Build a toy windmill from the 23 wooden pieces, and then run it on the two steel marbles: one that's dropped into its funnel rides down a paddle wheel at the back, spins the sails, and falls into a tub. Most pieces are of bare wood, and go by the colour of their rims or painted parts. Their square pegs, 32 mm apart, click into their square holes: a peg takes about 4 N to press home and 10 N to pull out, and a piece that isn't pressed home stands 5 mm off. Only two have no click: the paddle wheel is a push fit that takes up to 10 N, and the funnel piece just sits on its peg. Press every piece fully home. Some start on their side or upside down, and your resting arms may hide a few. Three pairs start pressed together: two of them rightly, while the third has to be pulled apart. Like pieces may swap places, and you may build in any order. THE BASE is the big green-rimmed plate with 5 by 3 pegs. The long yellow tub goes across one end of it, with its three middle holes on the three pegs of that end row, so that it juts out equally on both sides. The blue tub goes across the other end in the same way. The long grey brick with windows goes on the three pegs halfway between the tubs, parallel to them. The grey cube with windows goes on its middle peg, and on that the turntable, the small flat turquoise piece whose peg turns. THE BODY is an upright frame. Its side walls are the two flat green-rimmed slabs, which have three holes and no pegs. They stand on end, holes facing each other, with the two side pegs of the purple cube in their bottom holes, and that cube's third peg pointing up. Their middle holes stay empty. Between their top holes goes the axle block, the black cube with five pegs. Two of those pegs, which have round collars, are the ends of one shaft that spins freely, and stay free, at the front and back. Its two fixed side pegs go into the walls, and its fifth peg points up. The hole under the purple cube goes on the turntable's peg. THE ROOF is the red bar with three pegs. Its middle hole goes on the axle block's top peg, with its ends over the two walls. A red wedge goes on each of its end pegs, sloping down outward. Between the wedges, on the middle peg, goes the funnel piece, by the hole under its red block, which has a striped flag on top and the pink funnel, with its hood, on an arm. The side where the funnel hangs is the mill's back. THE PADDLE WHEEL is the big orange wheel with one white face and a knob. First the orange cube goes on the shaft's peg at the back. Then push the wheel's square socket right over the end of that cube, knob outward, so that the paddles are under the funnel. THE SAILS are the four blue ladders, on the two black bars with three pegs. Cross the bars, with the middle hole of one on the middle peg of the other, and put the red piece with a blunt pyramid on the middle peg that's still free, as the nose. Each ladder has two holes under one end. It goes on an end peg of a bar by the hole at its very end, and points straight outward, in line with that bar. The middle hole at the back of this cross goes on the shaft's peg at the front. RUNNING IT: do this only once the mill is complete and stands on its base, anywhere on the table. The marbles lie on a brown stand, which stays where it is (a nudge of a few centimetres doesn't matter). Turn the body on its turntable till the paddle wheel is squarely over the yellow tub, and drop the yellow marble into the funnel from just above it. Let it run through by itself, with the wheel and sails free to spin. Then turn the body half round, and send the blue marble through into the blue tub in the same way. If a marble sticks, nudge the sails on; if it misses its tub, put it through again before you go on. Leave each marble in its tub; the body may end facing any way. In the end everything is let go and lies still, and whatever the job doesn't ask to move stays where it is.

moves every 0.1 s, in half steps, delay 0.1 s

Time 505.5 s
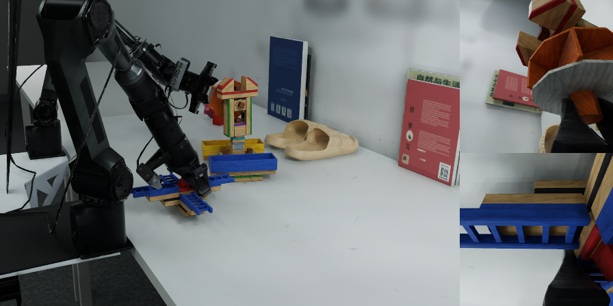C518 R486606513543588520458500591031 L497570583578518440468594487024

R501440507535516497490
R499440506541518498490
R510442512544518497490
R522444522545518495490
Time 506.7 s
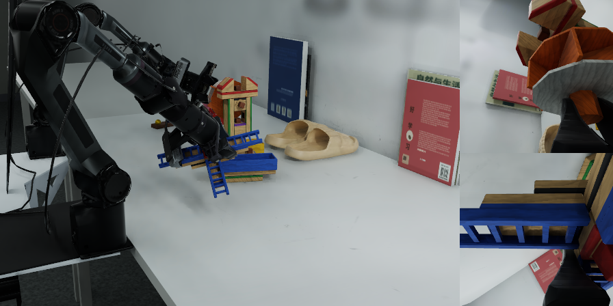C518 R505584524559558557481442579031 L497570583578518440468594487024

R542454554552494512490
R534460553549490518490
R529464545548490521490
R524466541546488525490
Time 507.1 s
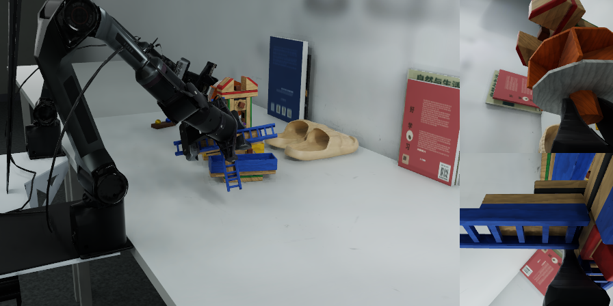C518 R511581530551548571487423562031 L497570583578518440468594487024

R521468535542486527490
R518468531541486529490
R518470527539486530490
R517470524538486532490
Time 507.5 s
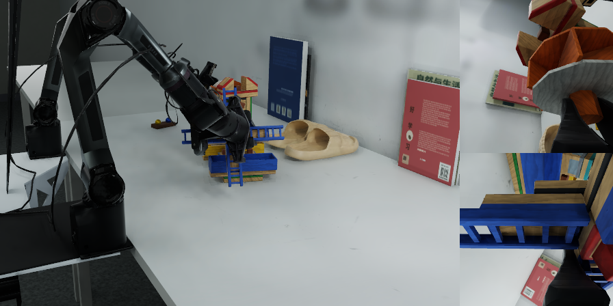C518 R514580534539541582499411545031 L497570583578518440468594487024

R522470524535486533490
R527470522534486535490
R543468530534484535490
R557466539534484535490
